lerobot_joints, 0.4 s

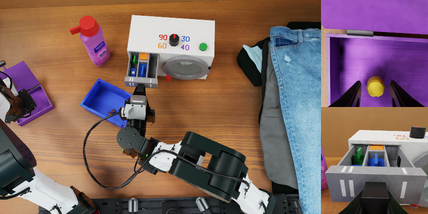R joints 64 126 56 66 70 3, 341 82 139, 99 -11 -1, -11 -99 1, 20. L joints 34 111 68 -30 0 0, 330 481 26, 24 17 -96, 57 -82 0, 29. Camera 28 28 894, 33 -1 -95, -2 -100 0
{"right_j1.pos": 64.1, "right_j2.pos": 125.7, "right_j3.pos": 56.3, "right_j4.pos": 66.1, "right_j5.pos": 69.6, "right_j6.pos": 2.8, "right_grip.pos": 22, "left_j1.pos": 34.2, "left_j2.pos": 111.0, "left_j3.pos": 67.5, "left_j4.pos": -29.9, "left_j5.pos": -0.5, "left_j6.pos": 0.2, "left_grip.pos": 32}

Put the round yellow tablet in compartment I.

{"right_j1.pos": 64.1, "right_j2.pos": 125.7, "right_j3.pos": 56.3, "right_j4.pos": 66.1, "right_j5.pos": 69.6, "right_j6.pos": 2.8, "right_grip.pos": 0, "left_j1.pos": 34.2, "left_j2.pos": 110.8, "left_j3.pos": 67.2, "left_j4.pos": -29.8, "left_j5.pos": -0.6, "left_j6.pos": 0.0, "left_grip.pos": 27}
